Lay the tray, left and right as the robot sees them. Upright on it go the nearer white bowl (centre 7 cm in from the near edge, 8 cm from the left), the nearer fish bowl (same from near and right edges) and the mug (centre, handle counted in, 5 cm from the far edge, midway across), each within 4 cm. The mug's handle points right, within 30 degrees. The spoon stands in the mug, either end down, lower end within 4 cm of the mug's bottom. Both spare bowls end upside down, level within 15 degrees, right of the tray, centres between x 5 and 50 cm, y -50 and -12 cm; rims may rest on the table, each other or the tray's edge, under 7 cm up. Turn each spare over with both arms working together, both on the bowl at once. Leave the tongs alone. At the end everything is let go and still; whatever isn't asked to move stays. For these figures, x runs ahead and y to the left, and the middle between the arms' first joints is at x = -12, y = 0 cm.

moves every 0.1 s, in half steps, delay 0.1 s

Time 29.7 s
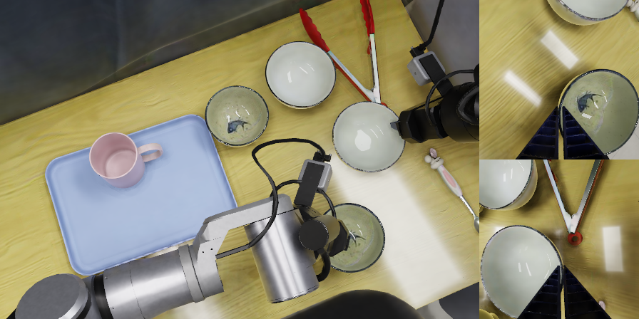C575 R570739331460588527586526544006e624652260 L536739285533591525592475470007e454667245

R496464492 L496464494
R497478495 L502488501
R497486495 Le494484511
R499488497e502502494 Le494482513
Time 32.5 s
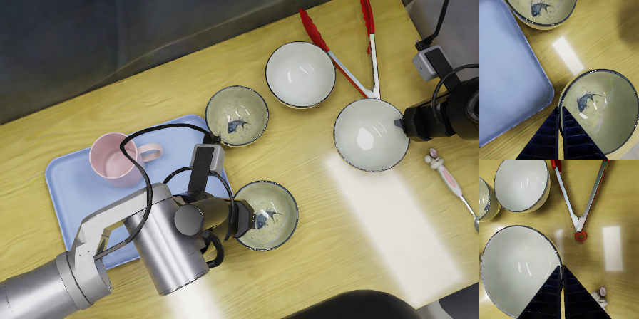C575 R569730329460588527586526544006e627647259 L498733292528591531596474488007e425659236

L433502512500490500493
R480496496 L434500515500490500493
R459494491500496500495 L434500515500490500493
R439490487500492500495 L430502515500490500493
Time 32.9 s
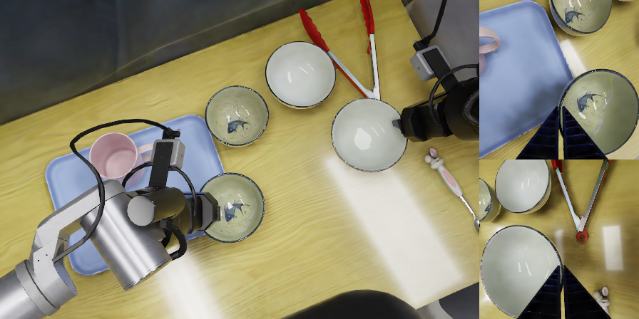C575 R567729328460588527586526544006e627647259 L485733294526591533596474494007e418658231

R433490485500492500495 L430504515500488500493
R429488486502490501495 L432512514500488500493
R431488486501490503495 L437520513500490500493
R457492490499494502495 L462516507498494499493e497512484
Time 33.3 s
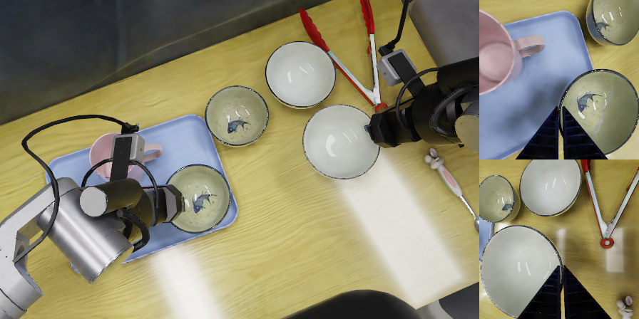C575 R554727325459588525584525548006e624650263 L471735297524591535597474500007e414656226

R465494493500496500495 L482522503e506520489
R461494492 L493530502
R455492490501494503495 L487532500499496502493
R472496495 L492522499
